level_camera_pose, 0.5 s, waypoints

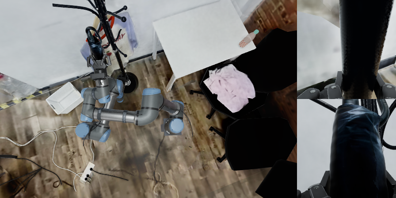R -282 882 478, -9 -45 89, 100 0 10, 64. L -239 1757 658, 9 38 92, 99 0 -10, 40. Camera 2160, 2 98 20, 100 -2 0
R429720370491455589600500510064 L440939414509538592599500490040

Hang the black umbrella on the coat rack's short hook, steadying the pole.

R432730388496449586600500504024 L440939414509538592599500490000
